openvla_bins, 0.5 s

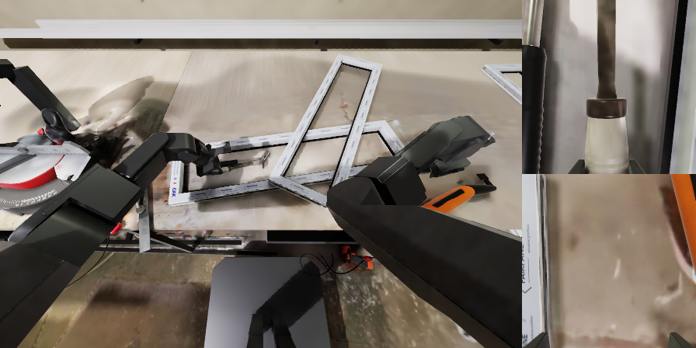R 523 -22 546, 33 42 84, 16 86 -49, 59. L -154 -16 649, 39 36 85, 27 83 -48, 22. Base. Camera 626, 0 -50 -87

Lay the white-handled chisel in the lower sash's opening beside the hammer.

128 128 128 128 128 128 153 129 142 154 127 136 145 0 128 128 128
